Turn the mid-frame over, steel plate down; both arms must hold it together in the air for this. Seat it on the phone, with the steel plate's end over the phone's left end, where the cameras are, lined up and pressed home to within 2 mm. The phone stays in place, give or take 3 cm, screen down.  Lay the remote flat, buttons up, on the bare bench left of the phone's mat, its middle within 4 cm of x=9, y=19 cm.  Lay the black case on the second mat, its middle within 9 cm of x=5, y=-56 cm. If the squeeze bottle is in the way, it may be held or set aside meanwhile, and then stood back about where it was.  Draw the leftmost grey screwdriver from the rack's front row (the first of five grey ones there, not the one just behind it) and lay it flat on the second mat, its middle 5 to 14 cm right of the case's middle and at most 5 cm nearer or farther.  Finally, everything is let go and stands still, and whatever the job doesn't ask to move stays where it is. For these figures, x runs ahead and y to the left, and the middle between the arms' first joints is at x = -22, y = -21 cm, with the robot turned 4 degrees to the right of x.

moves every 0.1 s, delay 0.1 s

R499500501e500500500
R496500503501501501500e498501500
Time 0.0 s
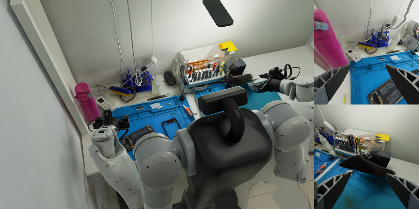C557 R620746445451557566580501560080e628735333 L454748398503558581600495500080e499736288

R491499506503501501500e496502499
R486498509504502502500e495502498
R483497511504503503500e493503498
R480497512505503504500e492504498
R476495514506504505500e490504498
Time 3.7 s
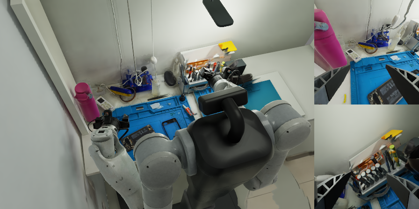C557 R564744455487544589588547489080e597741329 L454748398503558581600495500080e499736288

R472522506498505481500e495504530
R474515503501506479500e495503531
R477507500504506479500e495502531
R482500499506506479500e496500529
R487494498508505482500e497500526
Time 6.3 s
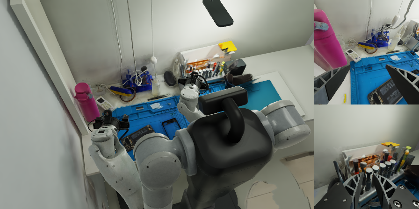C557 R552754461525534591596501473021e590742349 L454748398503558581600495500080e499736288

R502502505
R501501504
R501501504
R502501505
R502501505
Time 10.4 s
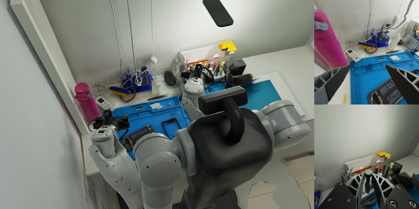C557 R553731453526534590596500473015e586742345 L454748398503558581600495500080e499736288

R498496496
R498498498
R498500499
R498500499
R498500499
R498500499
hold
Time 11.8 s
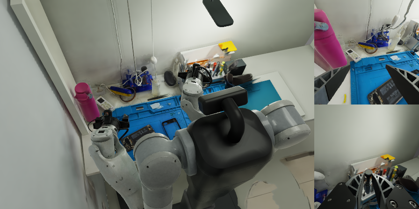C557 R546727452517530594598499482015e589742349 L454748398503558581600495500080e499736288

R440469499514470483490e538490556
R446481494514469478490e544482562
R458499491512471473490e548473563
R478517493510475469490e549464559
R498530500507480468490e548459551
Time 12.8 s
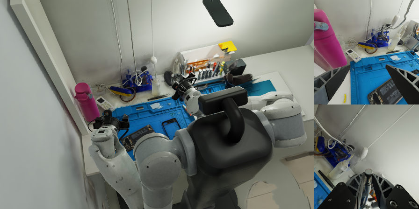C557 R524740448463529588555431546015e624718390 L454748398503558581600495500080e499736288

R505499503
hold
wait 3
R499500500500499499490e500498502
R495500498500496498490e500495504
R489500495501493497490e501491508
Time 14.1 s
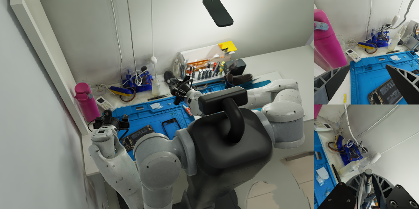C557 R517745442447536577531424557015e628706397 L454748398503558581600495500080e499736288

R501515490502482485490e507462515
R511519492501482482490e509459513
R522521496500483480490e511457510
R535523500500485478490e512455506
R547523503499488477490e513455502
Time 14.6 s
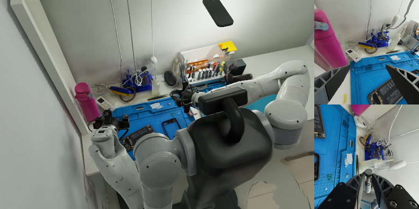C557 R523759433439557555485424563015e631688403 L454748398503558581600495500080e499736288

R557522505498490476490e515456498
R566518507497492475490e516458493
R573514508496494475490e517460489
R577509507495497477490e517464486
R578505505495499478490e517468484
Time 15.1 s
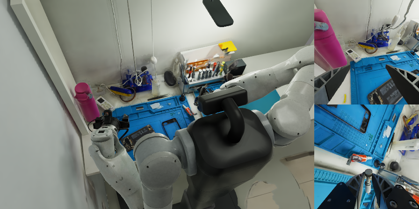C557 R556774431465585538444448564015e638669401 L454748398503558581600495500080e499736288

R577501501494500479490e517472482
R572497497494502481490e516476481
R566494495494503483490e515481481
R558492492494502485490e513485482
R550492492494502487490e512488483
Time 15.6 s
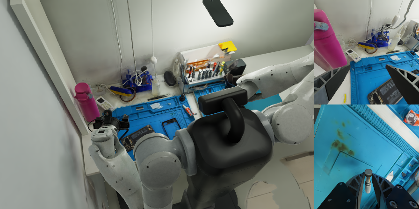C557 R595776425500597524431482570015e646657393 L454748398503558581600495500080e499736288

R541492491495503489490e510491486
R532493492496503492490e508494488
R522494494497502495490e506495491
R512496498499501497490e504497494
R504498500e502499498
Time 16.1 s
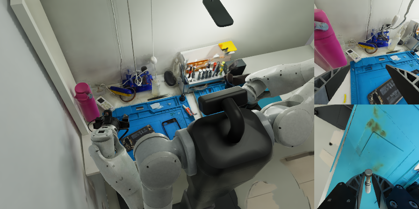C557 R613774420516598515433500574015e650653387 L454748398503558581600495500080e499736288

hold
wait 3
R501507501e496501505
R502524501e487507518
R502538499e479514528
R503537493498499498490e480516525
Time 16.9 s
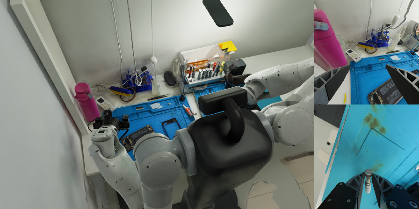C557 R613779422515597517433497574015e648654390 L454748398503558581600495500080e499736288

R502521491497499498490e489510513
R501507494
R501503497
R501503497
R501503497
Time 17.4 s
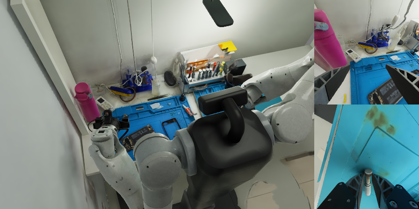C557 R614785421517597516433500574015e644658395 L454748398503558581600495500080e499736288

R501502497
R501502496
R501503497
R501503497
R501502497
R501502497
R501502497
R501503497
R501503497
R501502497499500501514
R501502497499500501512
R501502497499500500509
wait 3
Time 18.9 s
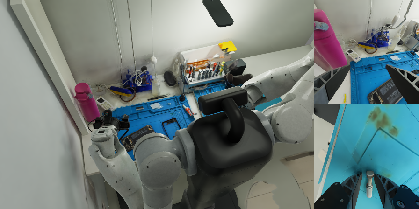C557 R614786420517597515433500574026e644658395 L454748398503558581600495500080e499736288

R499494500500500500526
R499488500500500500526
R498485500500500500516
R497484501
R497486501
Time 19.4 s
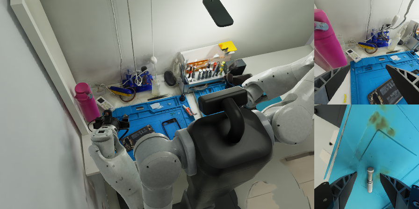C557 R614782420517597514433501574051e645655394 L454748398503558581600495500080e499736288

R496486500
R495486499
R494485500
R495485500
R495485499
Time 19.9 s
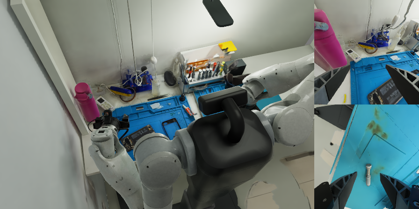C557 R612775419517598514433501574052e646651391 L454748398503558581600495500080e499736288

R495486499
R497492500
R499497501
hold
hold
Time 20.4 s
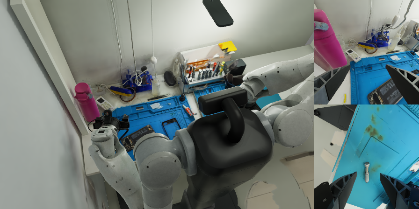C557 R610771419517597515433500574052e646648389 L454748398503558581600495500080e499736288

R496495504501497500500e498496500
R483483515502490500500e490487503
R466465528504479499500e480475506
R453448537506469496500e469463507
R446436536507463491500e459454504
R444429531508459486500e451450498
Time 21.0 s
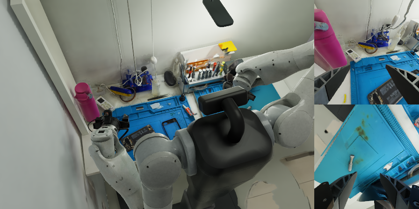C557 R596756429513596524412500548052e637638391 L454748398503558581600495500080e499736288

R446428522508457481500e447449491
R452430513510459476500e447453484
R459437507511463475500e449459479
R467448502510469476500e455467477
R477460500509477480500e465476479
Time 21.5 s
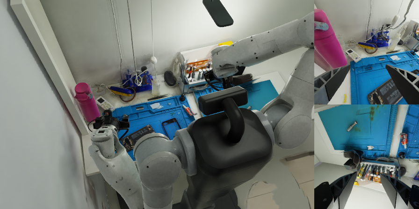C557 R572723436522585547407533483052e614617386 L454748398503558581600495500080e499736288

R486476499506486487500e478486486
R494490500503494494500e490494494
R498497500
hold
hold
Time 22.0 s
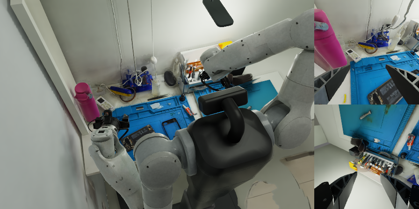C557 R567715436526578557417548471052e605611381 L454748398503558581600495500080e499736288

hold
R499500502e500501501
R495502506499499500500e498502504
R489504511498499502500e494504508
R483507517498499503500e490506511
R480509523498498502500e487509516
R477513527497498502500e484513519
R474516530497498503500e481516521
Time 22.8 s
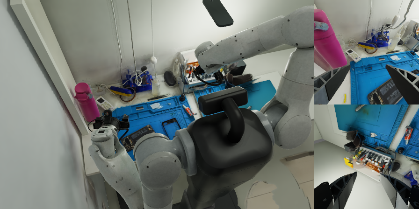C557 R559717445521580556417545467052e601614386 L454748398503558581600495500080e499736288

R471519532496497503500e479519523
R470522534496497503500e478522524
R470525536496497503500e476526525
R470529535495497503500e475530525
R470533534495497503500e475534524
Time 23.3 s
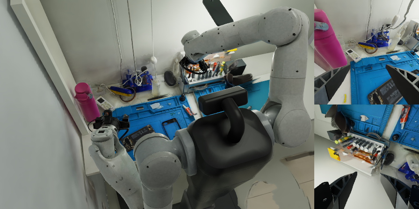C557 R543725462513585552416537460052e591624397 L454748398503558581600495500080e499736288

R471535532496497502500e474537522
R473538529495497502500e474540520
R473540525495497502500e475542517
R476541522495497502500e476544514
R477542517494497502500e477544511
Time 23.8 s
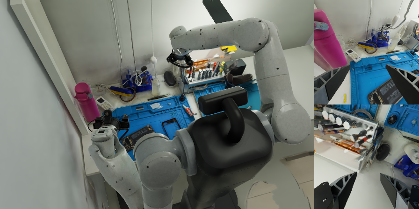C557 R529741479505589546417529453052e579642407 L454748398503558581600495500080e499736288

R481541513495498501500e479544508
R482540509495498501500e480544505
R483539504495498501500e482543502
R486536502495498501500e484540499
R488535498495499502500e486537497
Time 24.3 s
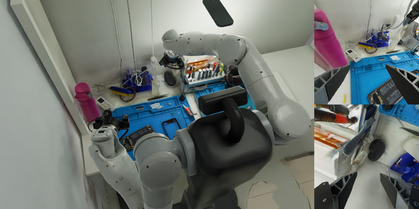C557 R519758485501592539418523447052e570662410 L454748398503558581600495500080e499736288

R491531497496500501500e488534496
R494528495496500501500e490530495
R494523494496500501500e491525495
R497519495497500500500e493521495
R497514496e495515496
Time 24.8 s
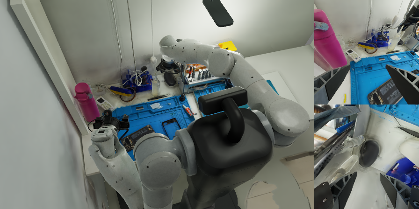C557 R516769484499594533418518446052e565676408 L454748398503558581600495500080e499736288

R498510496e497509497
R499504498e499504499
hold
hold
R502501500
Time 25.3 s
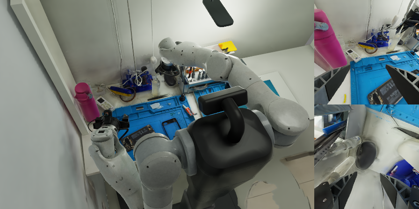C557 R514772483498595532418517445052e563679407 L454748398503558581600495500080e499736288

R502501500
hold
hold
hold
R497501504504493499526
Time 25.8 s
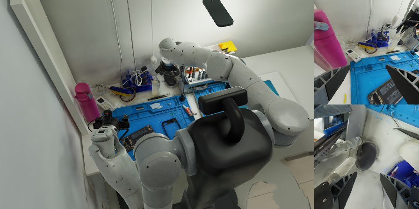C557 R515773483498595532418517445052e564679407 L454748398503558581600495500080e499736288

R495501507508487498526
R500506501504493497515
R504510497499502498500
R505514495497506499500
R503514493497505499500
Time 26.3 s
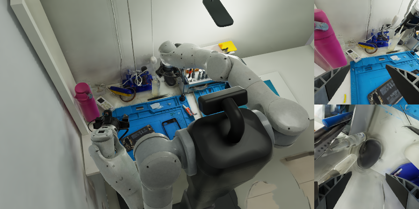C557 R515775485499593537423523441077e563680407 L454748398503558581600495500080e499736288

R502513494498505500500
R501513495498506501500
R502514495498506501500
R502512495499505501500
R501511496499504501500
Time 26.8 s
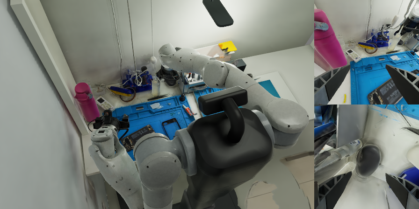C557 R517780484502594535417521448077e562687405 L454748398503558581600495500080e499736288

R501510499499503501500e497513494
R501511498500503501500
R500511497500503501500e499508497
R500508497
R500507499500502501500e500504499
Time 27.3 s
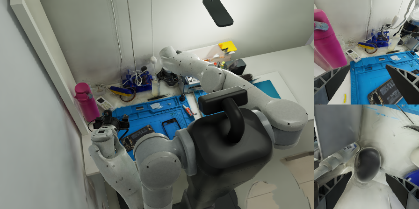C557 R518784484502594535413519454077e560694401 L454748398503558581600495500080e499736288

R500508498500501501500e502501501
R500507499501501502500e502500502
R499506500e502500502
R501505500501502501500
R501504501
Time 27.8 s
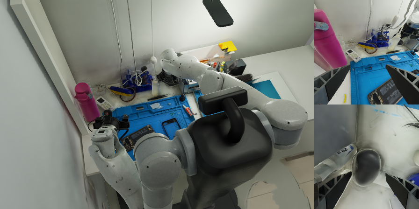C557 R518787484501593536412518456077e559697400 L454748398503558581600495500080e499736288

R500504500
R499504500501501501500
R499505501
R499506500501501501500
R500505501
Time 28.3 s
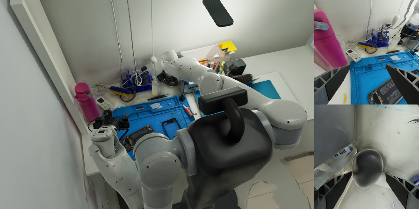C557 R519789485500592538411517459077e560699399 L454748398503558581600495500080e499736288

R500505501501501501500
R500504502
R500503500500500501460
R500502500500500500460
R500501499500500500460
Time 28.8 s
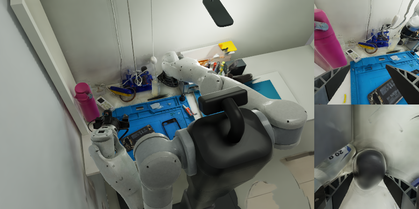C557 R519790486499592540410516460062e560700399 L454748398503558581600495500080e499736288

R500501499499500500460
R500501499499500500460
R500501499499500500460
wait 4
R498495497500495499490
R497490496500490498490
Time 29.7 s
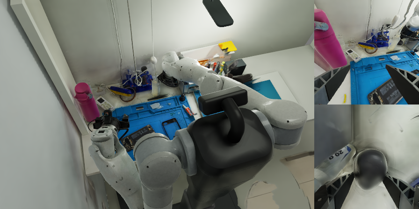C557 R518790486499592540410517459060e560698400 L454748398503558581600495500080e499736288

R498486496499490497490
R499482502501491497490
R496481501502490498490
R496481501502489498490
R498484503501493498490
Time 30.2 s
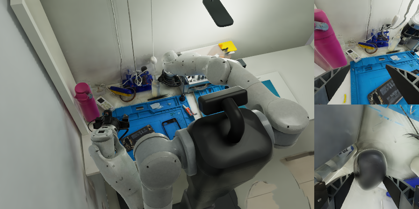C557 R517786481496593538420520443060e565684407 L454748398503558581600495500080e499736288

R498484503501493498490
R497484499501491498490
R497482498501491497490
R498483501502492498490
R498483500501493498490
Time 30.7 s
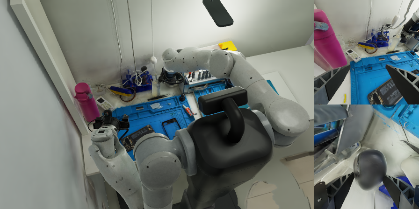C557 R516780479494593536431522432060e566675408 L454748398503558581600495500080e499736288

R498483498500493498490
R498482498501492497490
R499483497501492497490
R498485498500494498490
R499485498500496499490
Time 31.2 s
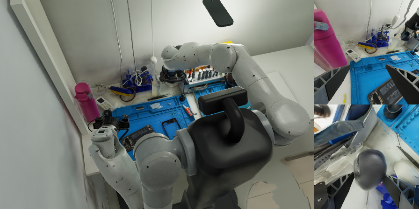C557 R515774476494594534441524423060e566667409 L454748398503558581600495500080e499736288

R500485496501496498490
R500484495500496498490
R499483495500496499490
R499483495500496499490
R499483495500496499490
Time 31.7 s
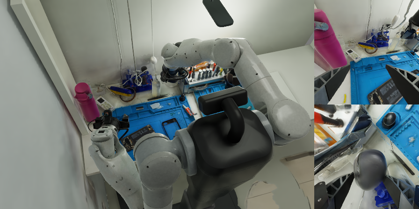C557 R516769471496595531448524418060e567661408 L454748398503558581600495500080e499736288

R499485497500497499490
R499490500
R498494502
R498496502
R498497502
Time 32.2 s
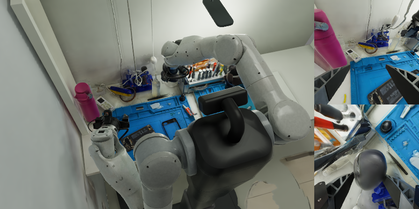C557 R517765469496595530451524416060e567656408 L454748398503558581600495500080e499736288

R498497503
R497497503
R498497503
R499498502
hold
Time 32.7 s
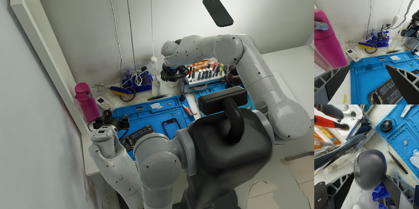C557 R516764470496595530451524417060e568656408 L454748398503558581600495500080e499736288

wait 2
R499499500e500498500
R497496498502500502490e501493499
R495491495504500505490e504485498
R496486492505501506490e506478496
R498480492506503507490e508473495
R501477489507505508490e510469492
